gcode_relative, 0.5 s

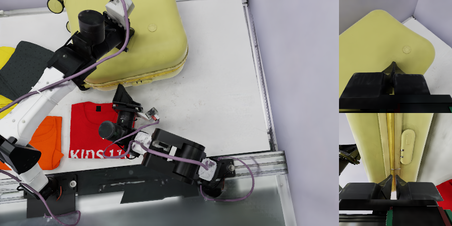R 326 -10 117, 96 -26 -7, -7 1 -100, 9. L 471 -77 254, 71 -58 -41, -64 -77 0, 0. Camera 66 -159 885, 20 -2 -98, -10 -100 0

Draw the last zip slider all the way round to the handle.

T1 G91 G1 X6.5 Y-45.4 Z0.2 A0.0 B0.2 C-4.6 S8.0
T2 G91 G1 X0.0 Y0.0 Z0.0 A0.1 B0.1 C0.0 S0.0
